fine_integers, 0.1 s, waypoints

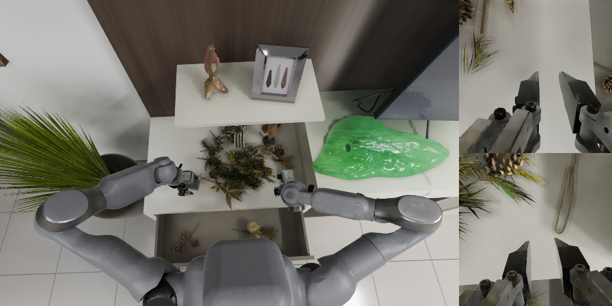R 382 -220 91, 32 -4 -95, 8 -99 6, 25. L 384 194 97, -1 -24 -97, -99 13 -3, 20. Camera 64 25 1258, 40 -1 -91, -3 -100 -1
38195,-21971,9064,30487,1338,4937,2481,38394,19417,9695,19474,-22326,2700,1980

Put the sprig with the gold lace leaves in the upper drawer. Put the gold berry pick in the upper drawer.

44631,-25213,9906,29485,-3961,4096,2444,46494,15426,11222,17929,-23714,2758,1801
